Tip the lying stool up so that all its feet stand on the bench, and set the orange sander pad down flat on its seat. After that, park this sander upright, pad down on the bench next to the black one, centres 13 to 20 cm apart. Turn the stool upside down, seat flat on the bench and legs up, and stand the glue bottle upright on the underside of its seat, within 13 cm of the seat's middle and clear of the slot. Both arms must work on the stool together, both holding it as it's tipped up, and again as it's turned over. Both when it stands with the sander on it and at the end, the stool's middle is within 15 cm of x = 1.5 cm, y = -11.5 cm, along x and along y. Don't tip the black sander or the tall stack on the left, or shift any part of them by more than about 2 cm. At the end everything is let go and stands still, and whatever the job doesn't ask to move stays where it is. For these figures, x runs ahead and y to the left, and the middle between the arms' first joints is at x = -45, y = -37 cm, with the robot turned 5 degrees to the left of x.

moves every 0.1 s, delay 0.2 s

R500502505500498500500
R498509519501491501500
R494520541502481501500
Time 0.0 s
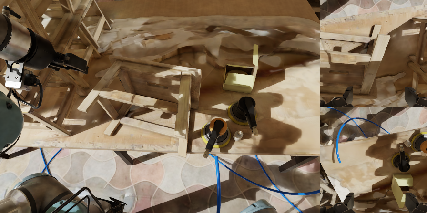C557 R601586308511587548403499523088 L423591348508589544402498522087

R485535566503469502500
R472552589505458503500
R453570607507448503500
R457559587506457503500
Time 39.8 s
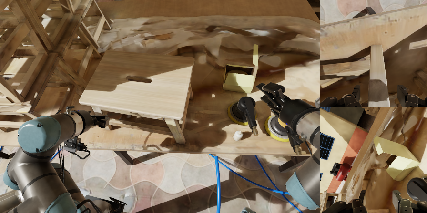C557 R566630347475542587544585472050 L419648341500580560404483523065

R466487525507497509500
R457486527508496511500
R448486528509495514500
R439487526510494516500
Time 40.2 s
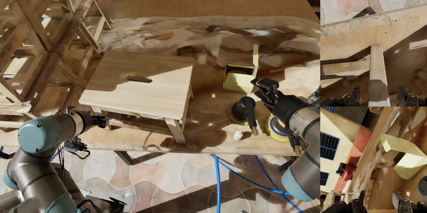C557 R561628351471537588540589476050 L419648341500580560404483523065

R432489523510493518500
R426492517510491519500
R422495511509490520500
R421499505509489520500
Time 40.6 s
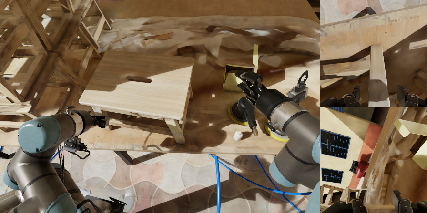C557 R547624358463525589529594485050 L419648341500580560404483523065

R424501498508488520500
R429504493507489518500
R437505490505489516500
R448506489504491514500
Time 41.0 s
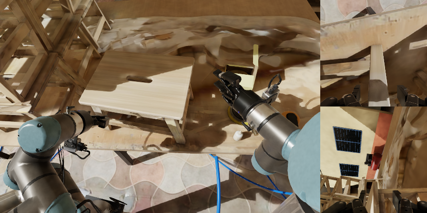C557 R528623360452511587514599495050 L419648341500580560404483523065

R462505491503493510500
R476503494502496507500
R486502496501497504500
R493501498
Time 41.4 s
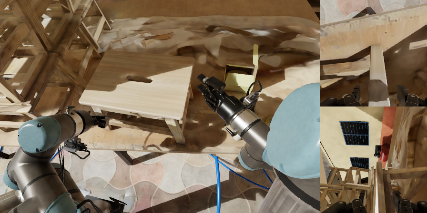C557 R515625357445502583503600499050 L419648341500580560404483523065

R497501500
hold
hold
hold
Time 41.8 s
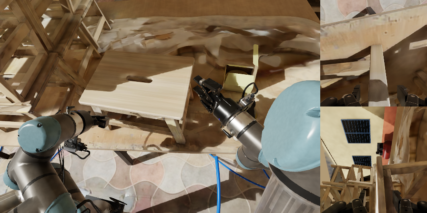C557 R513625357443500582500600500050 L419648341500580560404483523065

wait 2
R496500505 L500505502
R493500510 L500510505
R490500514 L499515507
R488500517 L499518509
R487501519 L499520510
R489501517 L499517508
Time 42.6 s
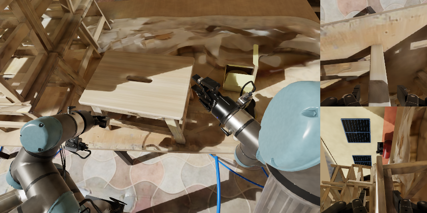C557 R511625359443500582500600500050 L419649342500580561404483523065

R488501517 L499517509
R488500518 L499517510
R490500515 L499515509
R492500511500500500460 L499511507500500500460
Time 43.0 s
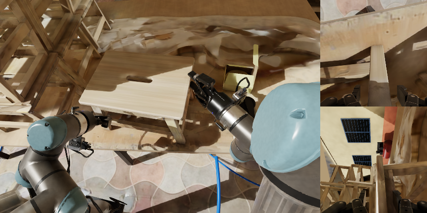C557 R508625363443500582500600500050 L419654345500580560404483523065

R495500507500500500460 L499508504500500500460
R498500504500500500460 L500504502500500500460
R499499502
R500499501500501500463 L500500500500500500460
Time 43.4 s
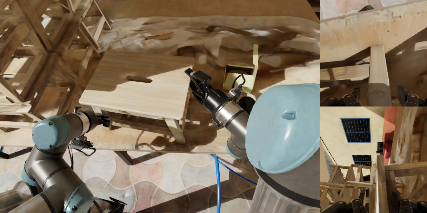C557 R506625366443500582500600500044 L419656347500580561404483523060

R500498501500501500477 L500499500500500500460
R501490501499501500483 L499491500499500500461
R501482502499500500483 L499483499498500500461
R501471506493500501483 L498462498492500502461
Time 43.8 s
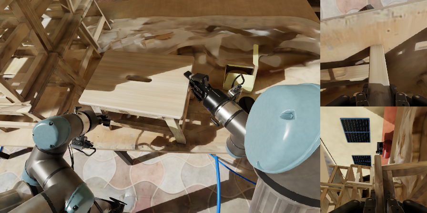C557 R506625366443500582500600500017 L419657347500580561404483523038

R502461510487500503490 L497443497486500503490
R501457512482500504490 L495430496481500505490
R501454514479501505490 L494422495479500505490
R500470513479501505490 L494436495478500505490
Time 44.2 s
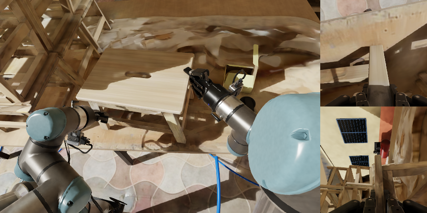C557 R506620368443504582499600494017 L419650346499583556404483524038

R500486512479501505490 L494452496479500505490
R500499511481501504490 L495469497481500504490
R500509510482500504490 L495479499482500504490
R500514510483500504490 L496485501482500504490
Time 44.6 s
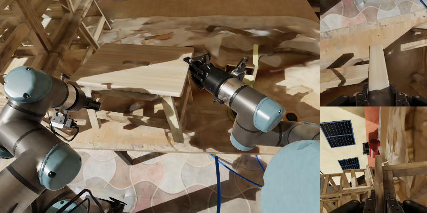C557 R506613371443517580494597476017 L417634345495592540405483527038

R500516510483500504490 L496488502482500504490
R499515510483500504490 L496486503482500504490
R499514510482501504490 L496483504481500504490
R499511509482501504490 L496480505481500505490
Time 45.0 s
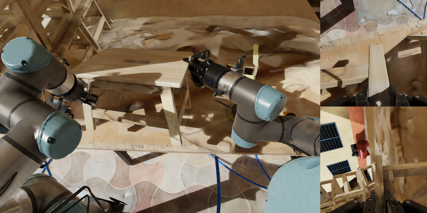C557 R505617373442527577491592461017 L417630345492596525406485530038

R499511509481501505490 L496478507480500505490
R499512509480501505490 L496477508480500505490
R499512509480500505490 L496478509480500505490
R498514509480500505490 L496479510479500505490
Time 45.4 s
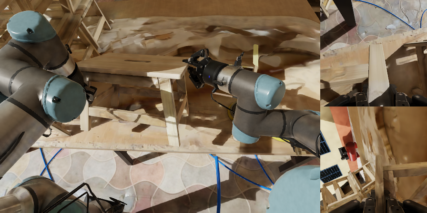C557 R505621376441537572487584447017 L416626346488599509406486532038

R498516509479500505490 L497481511479500505490
R498516508481500504490 L497483512480500505490
R498518507481500504490 L497486512481500505490
R498519507482501504490 L497489513482500504490
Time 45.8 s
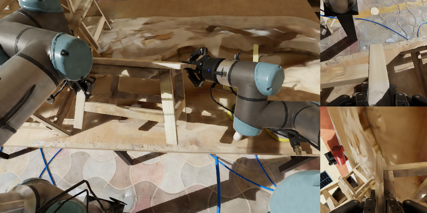C557 R504625378439546564484573433017 L415621348484598492407488535038

R498521506482501504490 L497490513482500504490
R498519505484501504490 L498492512484500504490
R498520505485500504490 L498494513484500504490
R498521504486500504490 L498495513485500504490
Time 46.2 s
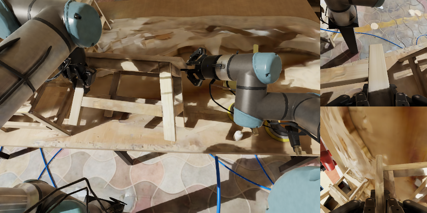C557 R504630380437553557481561423017 L415618351480595476407490536038

R498522504486500504490 L498497513485500504490
R498521504486500503490 L499497513486500503490
R498522504486500503490 L499499513486500503490
R498522503486500503490 L499500513486500503490
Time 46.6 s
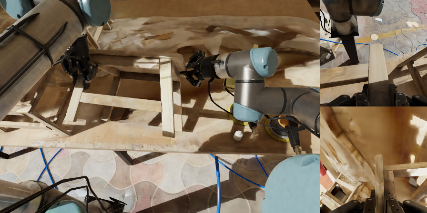C557 R503635380435558550480550416017 L414617354477591464408492538038

R498523503486500503490 L499501513486500503490
R498524502487501503490 L499502514486500503490
R498522502488501503490 L499502513487500503490
R498522501488501503490 L499503513488500503490
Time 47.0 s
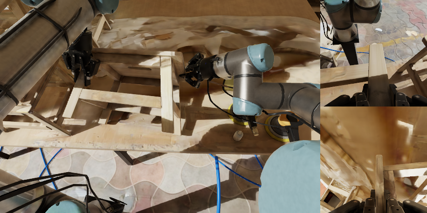C557 R502641381434562542478538410017 L414617357475585454408494538038

R498522501488500503490 L499504513488500503490
R498523501488500503490 L499505513488500503490
R498523501488500503490 L499506513488501503490
R498523501489500503490 L498506512488501503490
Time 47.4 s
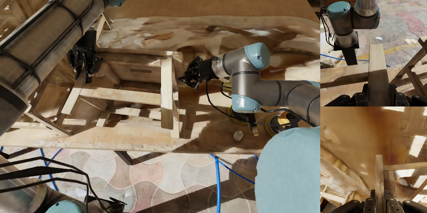C557 R501647381432564536477528407017 L414618360473579445408495539038

R498523500489500503490 L499506512488501503490
R498523500489500502490 L499507512488500503490
R498523500489500502490 L499508512488500503490
R498523499489500502490 L499509513489500503490
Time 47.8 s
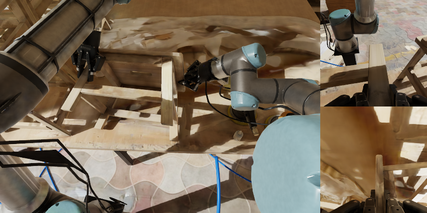C557 R501652381431566530477518405017 L414620364471573438408497540038

R499522499489500502490 L499508512489500503490
R499522499492500502490 L499512510492500502490
R500523500494500502490 L499515507494500502490
R500523500496500501490 L499518505496500501490
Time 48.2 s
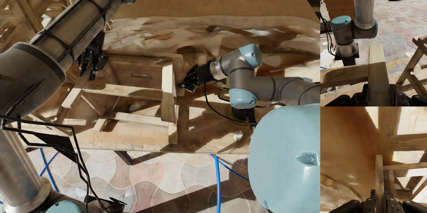C557 R500658381429567523476509403017 L414622367469566431408499540038

R501518500 L499515503
R501512501 L499510502
R501507501 L499506501
R501503501500501500540 L499503500499500500527
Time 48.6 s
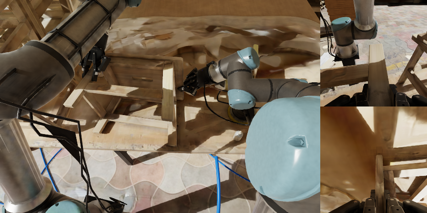C557 R500663381428567520476504403017 L415626368468563429408499540038

R501502501500501500540 L499502500499500500527
R501501501500501500540 L499501499499500500527
R501500500500500500540 L499500499500500500527
R507495498500500500540 L501496504505500498526
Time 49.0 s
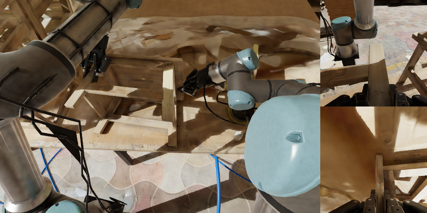C557 R500664381428567520476504403021 L415627368468562428408499540039

R513490496500500501526 L503492508510500496510
R520483494501500502512 L504487510517500493500
R525477492501500503510 L505483512522500490500
R527473490501500504500 L505481512526501489500
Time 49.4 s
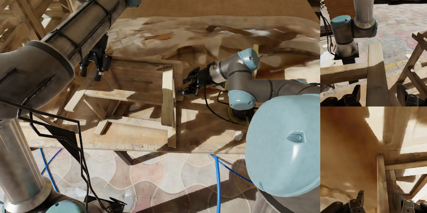C557 R501664381428567520476504403060 L415626369469565430408499540065

R528471488501500505500 L504479511528501488500
R521470482501500505500 L504478510529501487500
R514470476502500506500 L504477509529500487500
R506470470502500506500 L503476509530500487500
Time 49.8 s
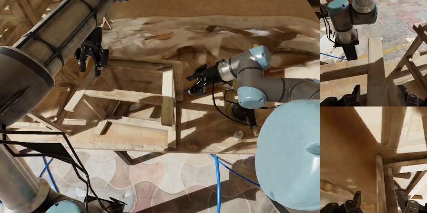C557 R507658379426564521476504403066 L416622372475580445408499540065

R500471466502500506500 L503476508530500487500
R496471464502500505500 L503475508530500487500
R494472462501500505500 L503475507530500487500
R492473462501500505500 L503474506530500487500
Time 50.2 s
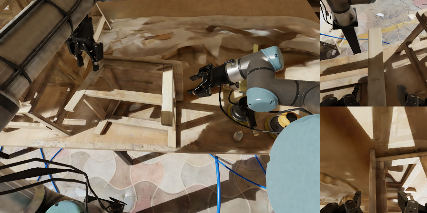C557 R509651373423560522476504403066 L417616374485593467408499540065

R491473461501499505500 L502474506530500487500
R490473460501499505500 L502473505526501489500
R490473459502499505500 L501473504522501491500
R492479468501500504500 L501479503515501494500
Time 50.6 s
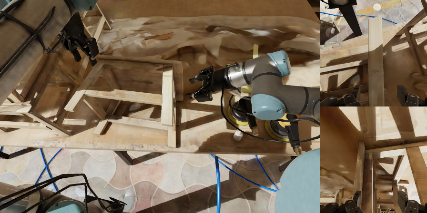C557 R507644364421557522476504403066 L417610376496600491408499540065

R495486478501500503500 L501486502509500496500
R497492487 L500492501505500498500
R499496493 L500496500
R500498497
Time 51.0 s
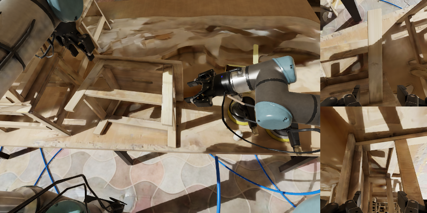C557 R505639356418553522476504403066 L418605376502600506408499540065

R500499498
hold
hold
hold
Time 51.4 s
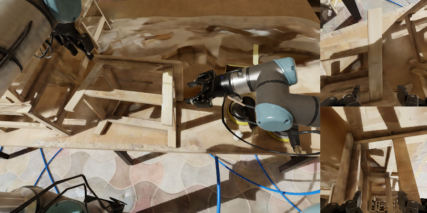C557 R504638355418553522476504403066 L418604376502600507408499540065

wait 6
R499505497 L500504500503500498500
R497510494 L500508500506500497500
R496514491 L500511499509500496500
R495517489 L500513499511500495500
R494519489 L500514499511499495500
R493520488 L500514499512499495500
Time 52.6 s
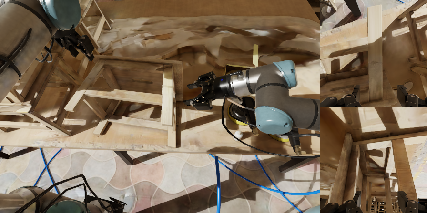C557 R504640353418553523476505403066 L418606376504599511408499540065

R493520488500499500500 L500515499513499495500
R493521487 L500515499514499494500
R493521487 L501515499515499494500
R494518489 L501513499512500495500
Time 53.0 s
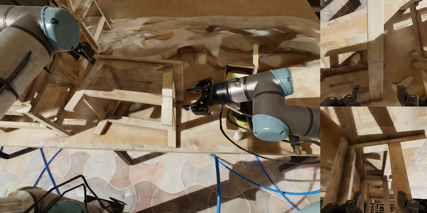C557 R503644351418553523476505403066 L418609376508597521408499540065

R493518489499499500500 L501513499513500495500
R493518489 L500513500513500495500
R493519488499498500500 L500514500514500494500
R492520488 L500514500514500494500
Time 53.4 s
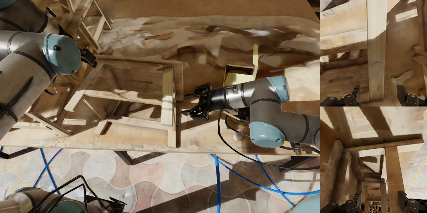C557 R502649348418553522477505403066 L418613376512594532408499539065

R492521488 L501515500514499494500
R492522488 L501515500515499494500
R491522488 L501515500515499494500
R491522488 L501515500515499493500
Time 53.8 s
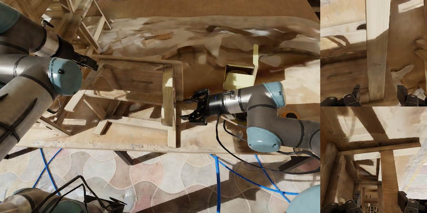C557 R500653345418553521478504403066 L418616376517589543408499539065

R490521489 L501515501515499493500
R488521491 L501515501515500493500
R487521492 L501515502515500493500
R488519493 L501513502514500494500
